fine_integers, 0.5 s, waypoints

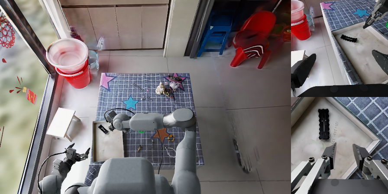R 460 158 72, 25 26 -93, 73 -69 0, 35. L 303 326 155, 79 -23 -57, -27 -96 2, 100. Camera 4 -39 1291, 50 -3 -87, -1 -100 2
45963,15798,7246,-27108,-11666,-5104,3517,30287,32640,15529,26400,-3533,13745,10040

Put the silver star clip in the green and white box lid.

46082,7758,6359,-27213,-11401,-5192,2836,30287,32640,15528,26400,-3533,13745,10040
